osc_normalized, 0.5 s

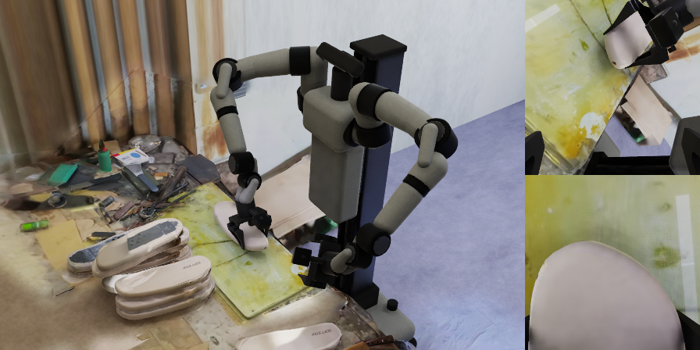R 348 33 43, -2 35 -94, 100 0 -2, 73. L 335 282 163, 12 -88 -45, -52 -45 73, 89. Base. Camera 1057 1251 1250, -43 -71 -56, -85 52 0

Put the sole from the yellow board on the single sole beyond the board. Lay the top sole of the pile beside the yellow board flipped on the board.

[-0.013, -0.006, -0.082, 0.000, 0.005, 0.005, 0.27, 0.000, 0.000, 0.000, 0.000, 0.000, 0.000, -0.99, 0.000, 0.000, 0.000]
